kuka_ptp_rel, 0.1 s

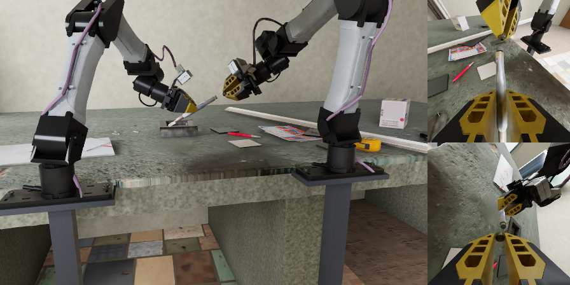R joints 13 80 52 -22 -48 -100, 304 -117 174, 26 82 -52, 63 26 73, 14. L joints -26 123 92 -42 64 71, 340 -18 124, -27 -86 -43, -95 30 0, 15. Camera -671 154 265, 95 -22 -24, -23 -97 0

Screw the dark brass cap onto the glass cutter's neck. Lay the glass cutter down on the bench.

R: GRIP(0.0)
L: PTP_REL {A1 -0.02, A2 0.01, A3 -0.05, A4 0.04, A5 -0.01, A6 -0.03}
L: GRIP(0.0)
